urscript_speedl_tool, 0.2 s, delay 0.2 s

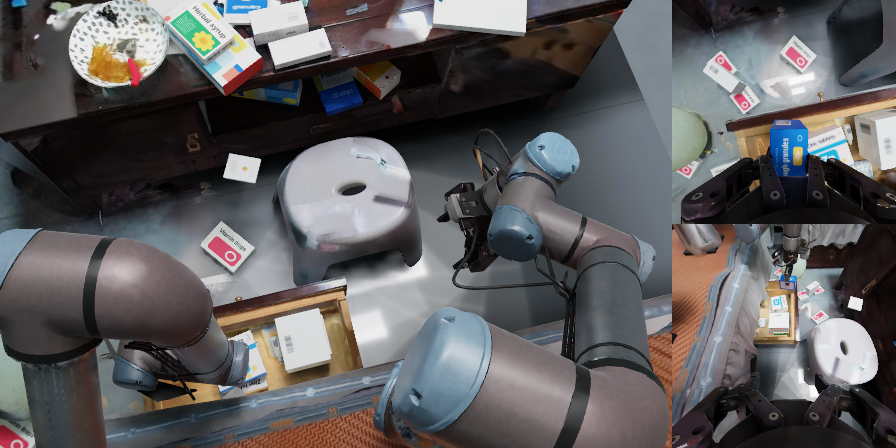R 208 1183 356, -35 92 -16, -24 7 97, 88. L -322 1426 225, -1 99 -10, 100 1 1, 45. Camera 1695, 0 95 32, 100 0 0

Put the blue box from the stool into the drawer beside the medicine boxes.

speedl(in_tool([0.000, 0.000, 0.000, 0.00, 0.00, 0.00]), a=5) # right
rq_move(0) # right
speedl(in_tool([-0.006, -0.004, 0.000, -0.03, 0.01, -0.02]), a=5) # left
rq_move(124) # left
